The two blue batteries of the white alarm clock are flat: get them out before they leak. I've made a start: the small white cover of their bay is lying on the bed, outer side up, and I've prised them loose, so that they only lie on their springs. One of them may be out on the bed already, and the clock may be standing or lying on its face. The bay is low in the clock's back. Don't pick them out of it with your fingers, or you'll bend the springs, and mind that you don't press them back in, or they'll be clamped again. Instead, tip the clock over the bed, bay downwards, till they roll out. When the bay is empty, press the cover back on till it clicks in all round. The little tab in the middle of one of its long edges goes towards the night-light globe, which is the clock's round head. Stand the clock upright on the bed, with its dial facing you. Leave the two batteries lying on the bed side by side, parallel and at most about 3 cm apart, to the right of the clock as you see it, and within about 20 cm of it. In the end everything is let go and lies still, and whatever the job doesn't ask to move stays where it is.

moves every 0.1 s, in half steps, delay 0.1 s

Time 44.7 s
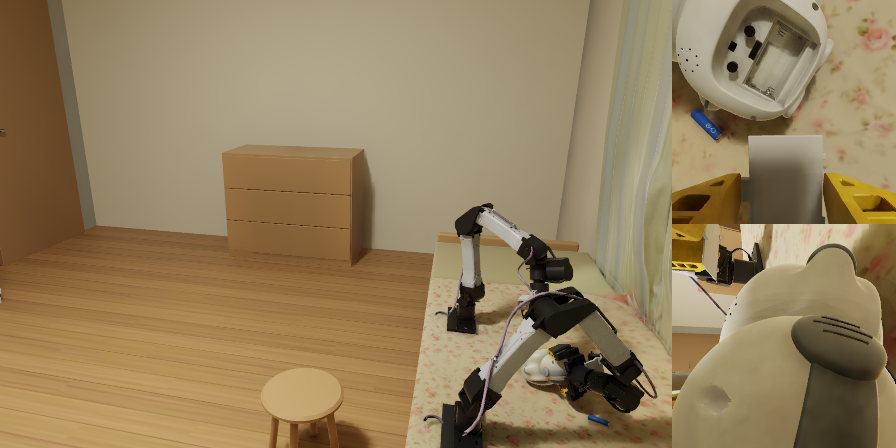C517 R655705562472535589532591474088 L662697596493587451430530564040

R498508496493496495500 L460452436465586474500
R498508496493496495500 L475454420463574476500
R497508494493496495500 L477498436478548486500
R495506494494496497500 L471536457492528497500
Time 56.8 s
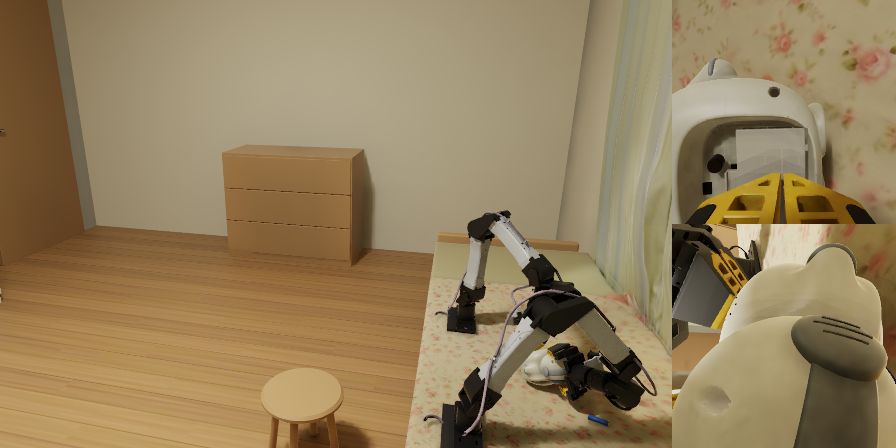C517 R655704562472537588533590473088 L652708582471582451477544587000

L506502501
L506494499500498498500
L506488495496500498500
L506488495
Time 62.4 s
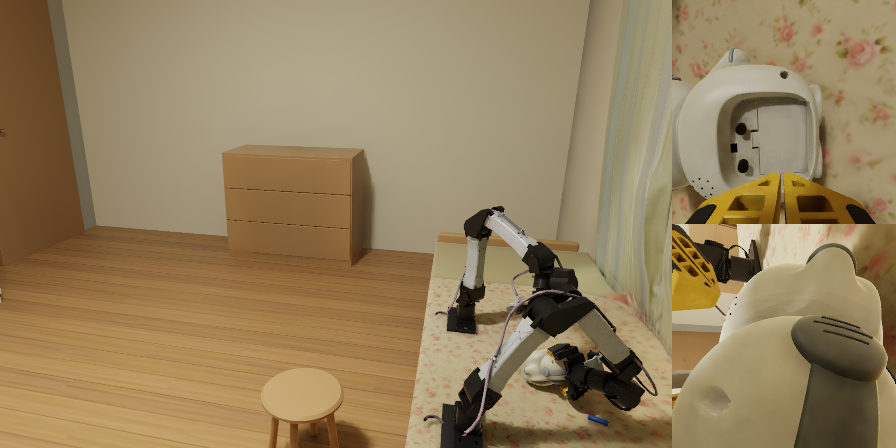C517 R655704561471537588534590473088 L655697585477586454477541588002

R507434505506504499490 L511422491490504501516
R507416507508506497490 L523442489498504498510
R509410507506516497490 L535462490504502496519
R509404507504528498490 L539476491509502495514
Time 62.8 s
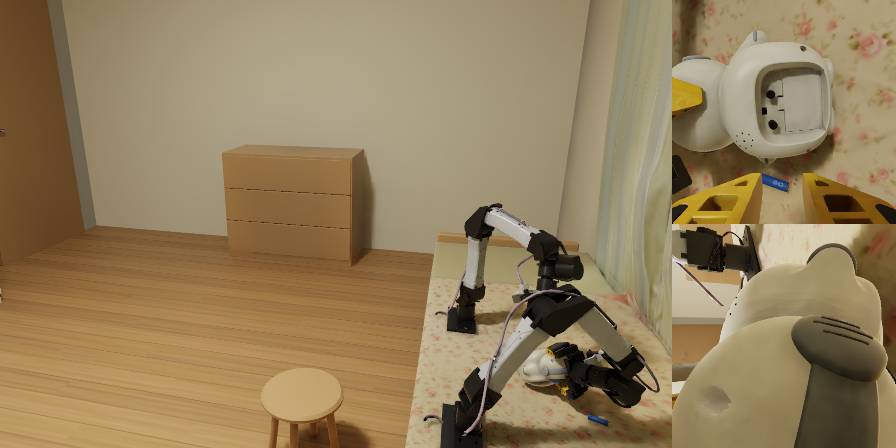C517 R653703560467542584532589469088 L659688584479587455476540588023

R505398506496544504490 L539476491509502493520
R492398499490558519490 L541474491509502493514
R483402494485566530490 L539476489509500493519
R477408493484570536490 L541480487509500493513
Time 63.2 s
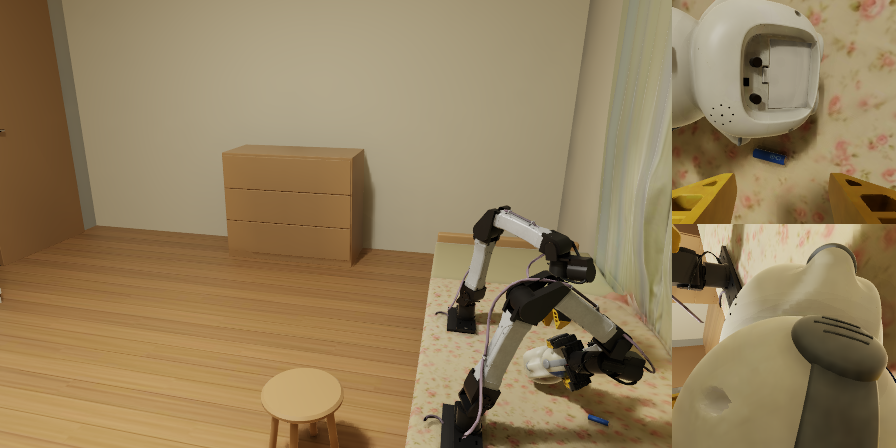C517 R654698558480554582535582454088 L666688583484592463477533592046

R473418493484570538490 L538486484509500493516
R469426493482570538490 L536490482511502493511
R469436493482570536490 L534494478511502495505
R467442496482568532490 L531498474511502495500
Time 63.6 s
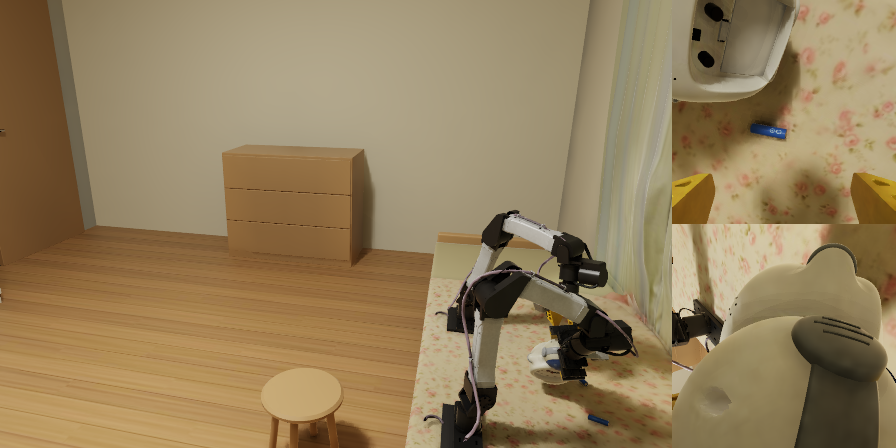C517 R653690553502573569502569427088 L675690581491596475476523594068

R467446496481568530490 L527504469511504495500
R465450494479568529490 L524508465511504495500
R463454490477568527490 L520514460511504495500
R471452489476568521490 L515518456514506496500
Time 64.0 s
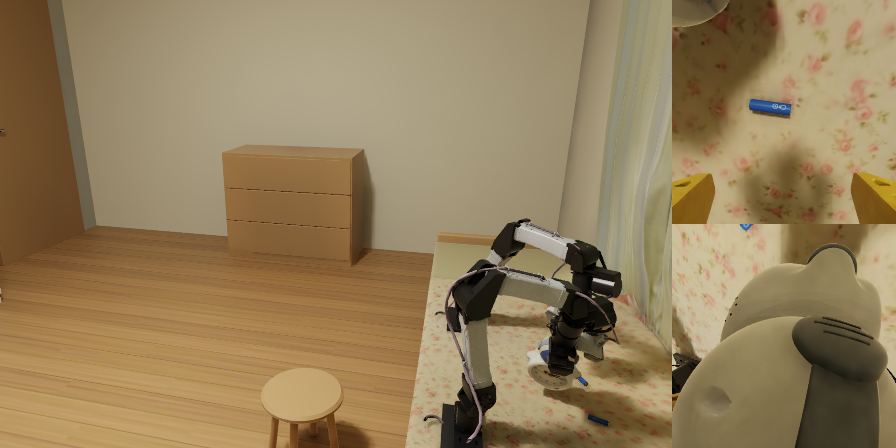C517 R650687550510585551473552419088 L682693578496599484476514596069

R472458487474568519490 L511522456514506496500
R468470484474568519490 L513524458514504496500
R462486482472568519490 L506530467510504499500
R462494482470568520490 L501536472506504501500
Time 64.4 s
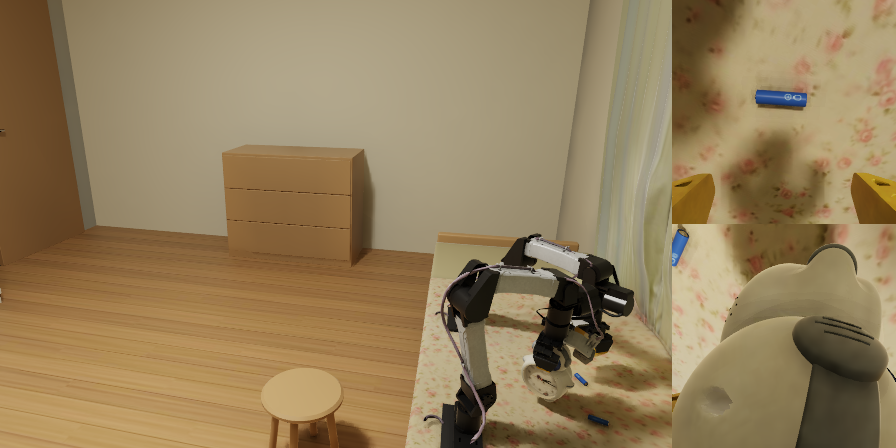C517 R645688545507597522439522424088 L688701571501600497478503598069

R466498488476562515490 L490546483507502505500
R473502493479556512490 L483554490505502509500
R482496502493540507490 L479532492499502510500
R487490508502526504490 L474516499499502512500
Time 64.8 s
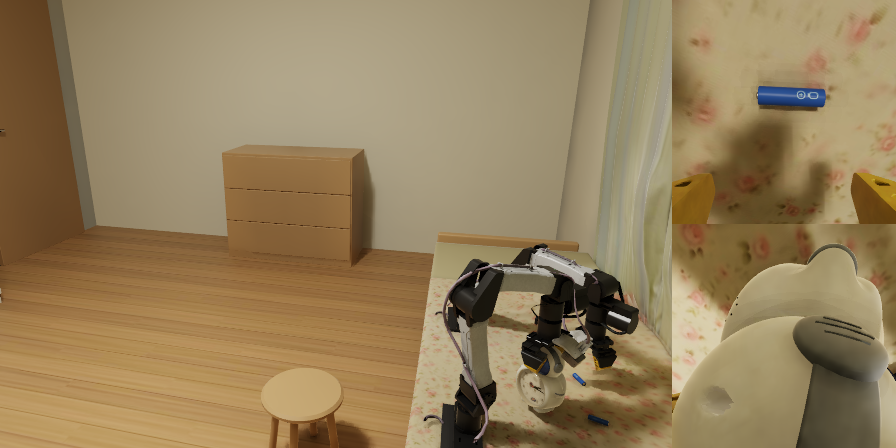C517 R641692541501600501420502441088 L690710569503600504479497598069

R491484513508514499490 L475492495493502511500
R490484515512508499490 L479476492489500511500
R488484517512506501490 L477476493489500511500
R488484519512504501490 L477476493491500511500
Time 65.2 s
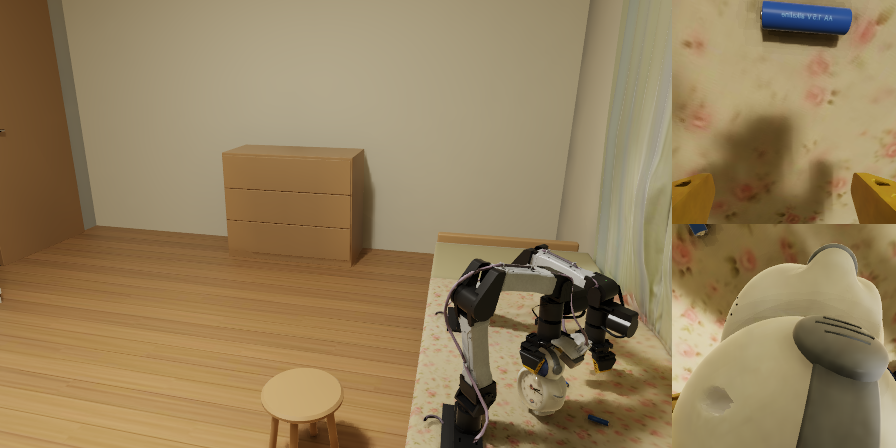C517 R641693540501600498416500446088 L690712569503600504478497598069

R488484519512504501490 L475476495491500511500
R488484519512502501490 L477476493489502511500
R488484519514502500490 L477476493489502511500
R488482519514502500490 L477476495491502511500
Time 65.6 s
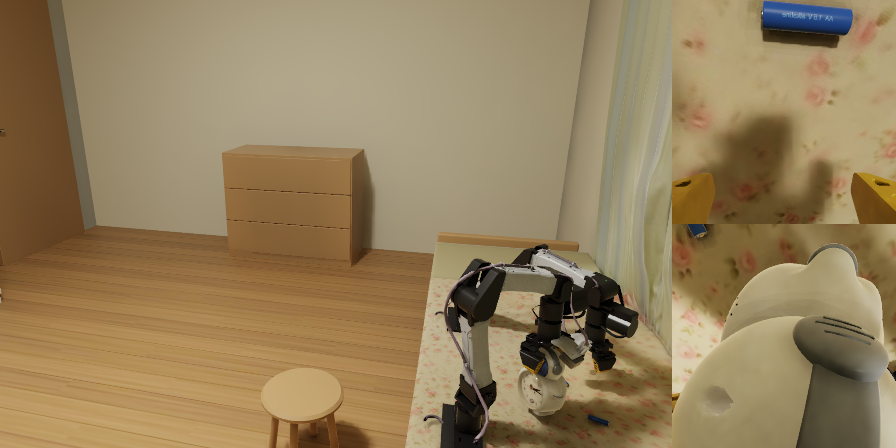C517 R641693539501600497415500447088 L690712569503600504478497597069

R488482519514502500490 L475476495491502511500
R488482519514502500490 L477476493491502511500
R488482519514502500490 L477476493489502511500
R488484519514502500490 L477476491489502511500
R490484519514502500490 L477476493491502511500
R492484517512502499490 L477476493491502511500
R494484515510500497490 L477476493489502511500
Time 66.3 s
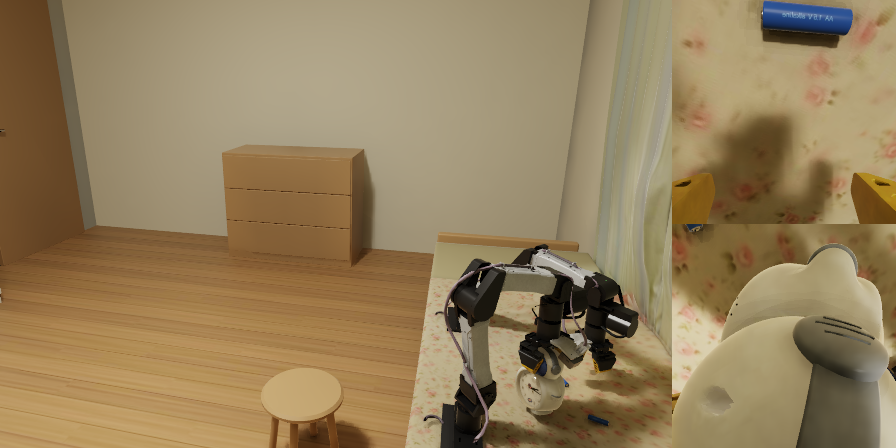C517 R640693540500600499415499448088 L690712569503600504478497597069

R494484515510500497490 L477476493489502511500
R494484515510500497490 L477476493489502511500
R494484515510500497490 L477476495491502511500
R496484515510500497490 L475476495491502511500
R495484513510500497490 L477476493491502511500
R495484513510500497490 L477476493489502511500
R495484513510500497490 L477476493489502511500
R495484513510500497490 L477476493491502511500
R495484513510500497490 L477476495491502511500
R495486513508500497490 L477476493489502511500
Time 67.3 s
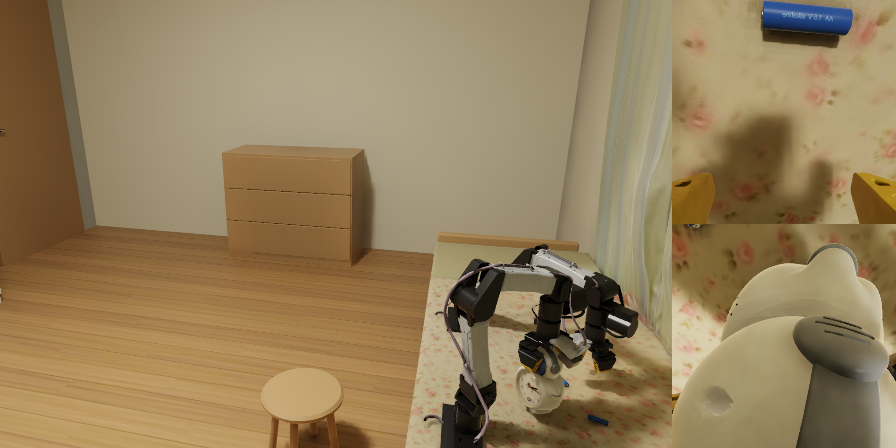C517 R640692540500600500415500448088 L690712569503600504478497597069

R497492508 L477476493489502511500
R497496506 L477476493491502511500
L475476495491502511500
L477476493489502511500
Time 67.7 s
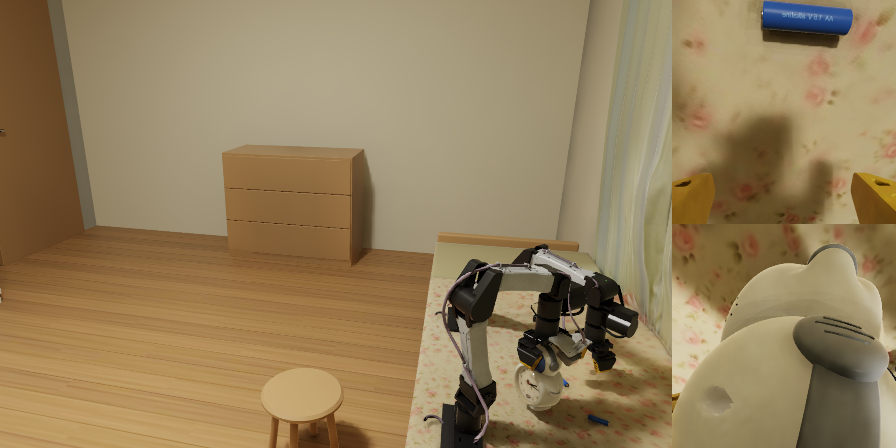C517 R640691542501600503415502448088 L690712569503600504478497597069

L477476493489502511500
L475476495491502511500
L475476495491502511500
L477476495491502511500
L477476495491502511500
L477476493489502511500
L471480491489502511500
L452492489491506511500
L430506490491510513500
L406508491493514513500
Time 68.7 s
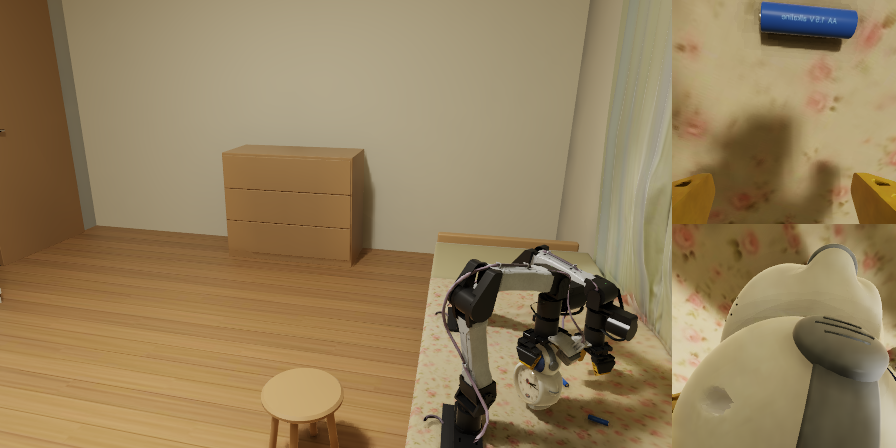C517 R640690542501600503415503448088 L689716570502600505479496598069

L395500494491516511500
L401490497489514509500
L424480501489510509500
L452470499489504509500
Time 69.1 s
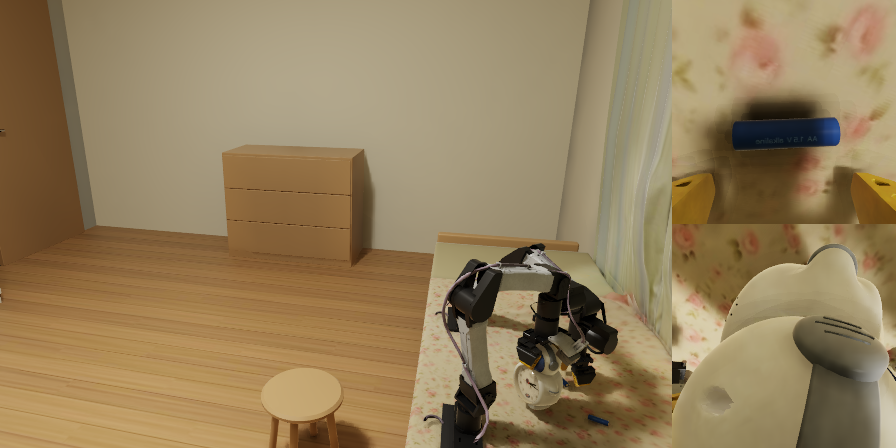C517 R640690542501600503415503448088 L677723570501600507486493599069

L469464495487502510500
L475460493487502510500
L475458493487502510500
L475458493487502510500
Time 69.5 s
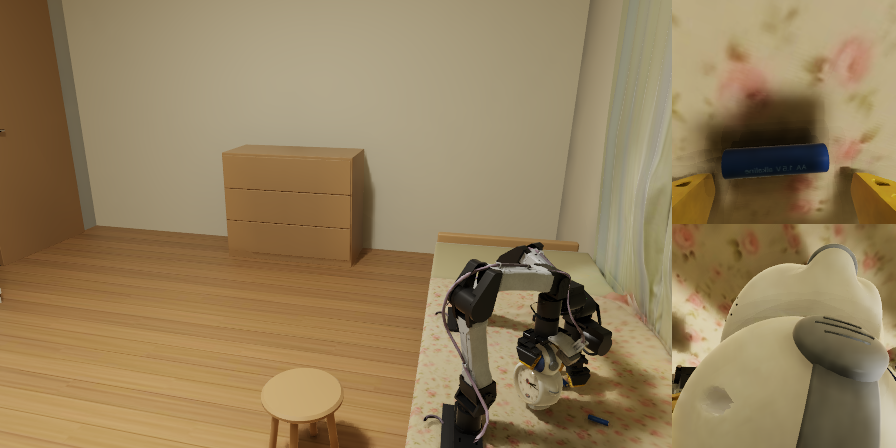C517 R640690542501600503415503448088 L675724571501600507487493599069

L475458493487502510500
L475460493487502510500
L475460493487502510500
L475460493487502510500
L475460491487502510500
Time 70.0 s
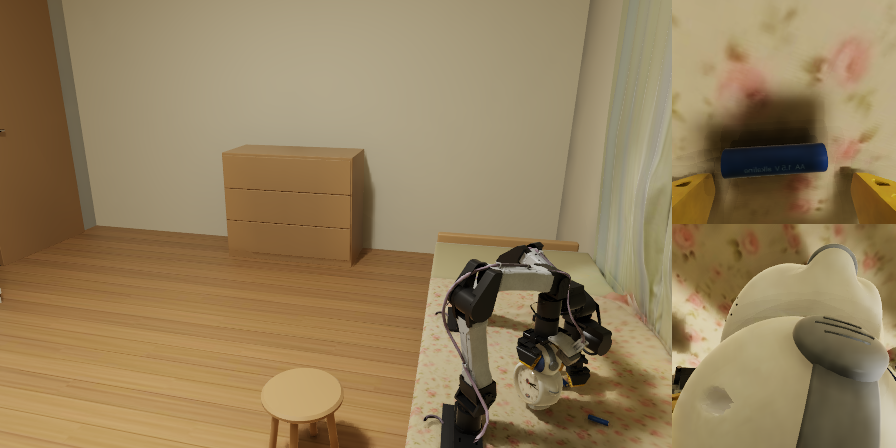C517 R640690542501600503415503448088 L675724571502600507487493599069

L477460491487502510500
L477460491487502510500
L477460491487502510500
L477460491487502510500
L500500500500500500500
L500500500
L500508502
